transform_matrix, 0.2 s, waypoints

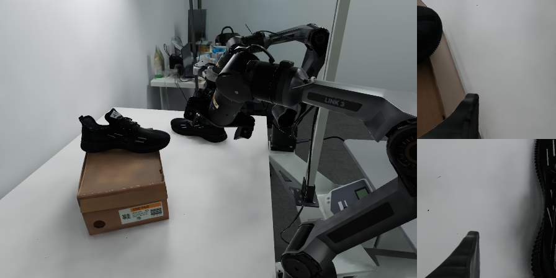R 291 -281 190, 49 -12 -87, -21 -98 2, 100. L 199 91 267, 26 -62 -74, -95 -5 -30, 100. Camera 121 661 552, 14 -86 -48, -99 -16 0
right matrix: 0.848 -0.214 0.485 0.291 -0.177 -0.977 -0.121 -0.281 0.500 0.017 -0.866 0.190; gripper: 0.100
left matrix: -0.146 -0.954 0.261 0.199 -0.785 -0.050 -0.618 0.091 0.603 -0.295 -0.741 0.267; gripper: 0.100

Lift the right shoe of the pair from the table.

right matrix: 0.859 -0.227 0.458 0.275 -0.200 -0.974 -0.106 -0.297 0.470 0.000 -0.882 0.182
left matrix: -0.146 -0.954 0.261 0.199 -0.785 -0.049 -0.618 0.092 0.603 -0.295 -0.741 0.268
